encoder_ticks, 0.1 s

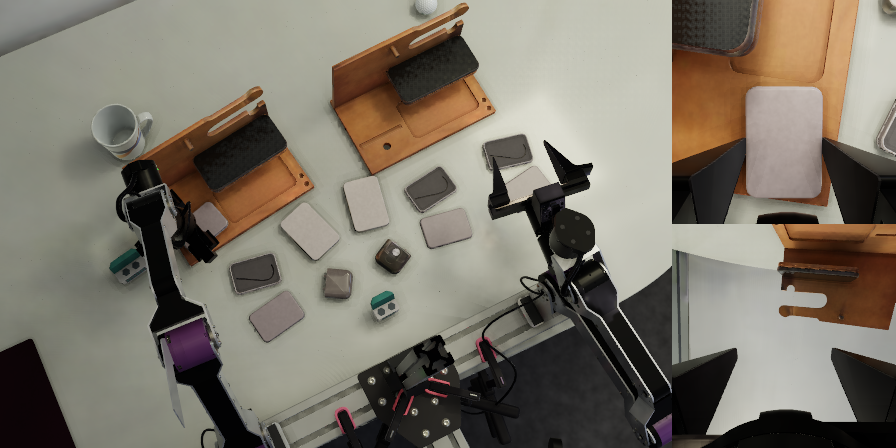R joints 3 2 2 -7 13 -4, 234 -321 187, 98 -17 -14, 16 98 -11, 89. L joints -4 122 83 -47 14 -110, 405 220 39, 8 -25 -97, -96 -27 -1, 59. Camera -22 148 1407, 23 -11 -97, -44 -90 0
2085,2075,2076,1969,2198,1997,89,2000,3432,2994,1518,2212,801,59

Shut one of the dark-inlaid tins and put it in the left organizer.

2085,2075,2076,1969,2198,1997,89,2000,3434,2986,1527,2212,801,71
